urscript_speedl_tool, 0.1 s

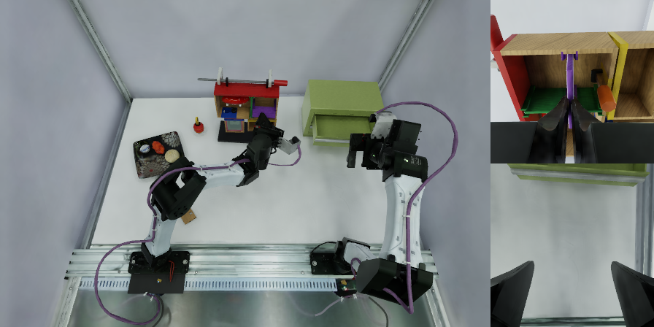R 360 705 441, 1 71 71, 100 0 -1, 90. L 56 721 620, 31 1 95, -2 100 -1, 5. Camera 951, -1 86 51, 100 1 0

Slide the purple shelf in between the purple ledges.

speedl(in_tool([0.000, 0.000, 0.000, 0.00, 0.00, 0.00]), a=5) # right
rq_move(0) # right
speedl(in_tool([-0.008, -0.001, 0.028, -0.02, -0.01, 0.02]), a=5) # left
rq_move(255) # left
